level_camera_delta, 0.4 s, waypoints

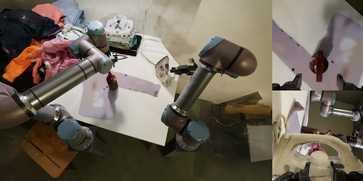R 252 944 668, -100 -8 -1, 8 -97 -21, 40. L -193 797 587, 0 100 0, -91 0 -41, 69. Camera 1053, -2 88 47, 100 2 0

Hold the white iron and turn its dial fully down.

R500500500500500500500 L643450564500511500501
